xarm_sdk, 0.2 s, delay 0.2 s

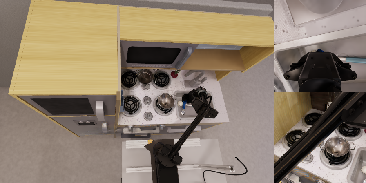R 324 -215 37, 0 21 -98, -25 -95 -20, 34. Camera -1 250 1005, 37 -14 -92, -5 -99 13
arm.set_servo_cartesian([324.4, -214.9, 37.0, -168.4, 3.3, -14.3])
arm.set_gripper_position(513)

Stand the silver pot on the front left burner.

arm.set_servo_cartesian([320.3, -194.2, 112.0, -172.7, -3.2, -24.5])
arm.set_gripper_position(515)
